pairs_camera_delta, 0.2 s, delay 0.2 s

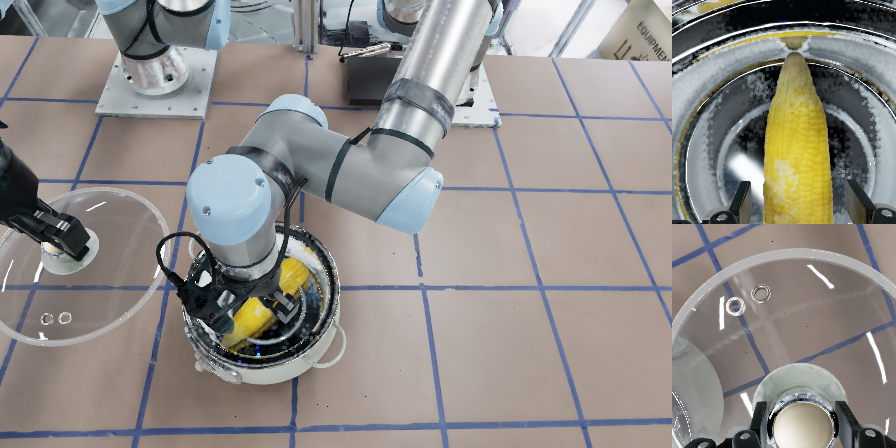R -355 25 501, -7 49 87, -93 -35 13, 46. L -118 122 632, -5 49 87, -77 -58 27, 66. Camera 707, 6 -50 -87

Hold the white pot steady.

R: position x=+62 y=+6 z=+3 rotation rx=+0.1 ry=+0.0 rz=+0.0 grip=-40 | L: position x=+47 y=-20 z=-103 rotation rx=-0.5 ry=-0.4 rz=+0.2 grip=-41
